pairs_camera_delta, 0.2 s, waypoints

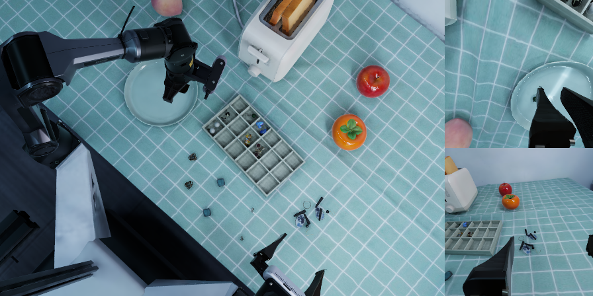R 159 225 877, 62 -61 49, 72 69 -6, 100. L -91 -154 1012, 0 19 98, -39 90 -18, 27. Camera 1030, -1 -19 -98

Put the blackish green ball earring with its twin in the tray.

R: position x=+0 y=+0 z=+0 rotation rx=+0.0 ry=+0.1 rz=+0.0 | L: position x=-28 y=-24 z=+14 rotation rx=+0.1 ry=+2.9 rz=+15.5 grip=+1
